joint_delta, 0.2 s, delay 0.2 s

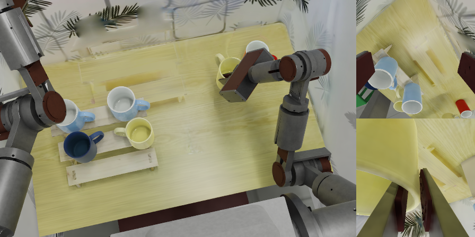R joints 122 -100 -83 -106 10 118 140, 463 -190 223, 34 34 -88, -69 72 1, 10. L joints -159 -104 -111 61 -151 125 -43, 615 338 415, 0 -2 -100, 82 -57 1, 81. Camera 70 37 1311, 27 -6 -96, -21 -98 0

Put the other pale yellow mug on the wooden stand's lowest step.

R615430420503457585605490 L497499500501500501499501
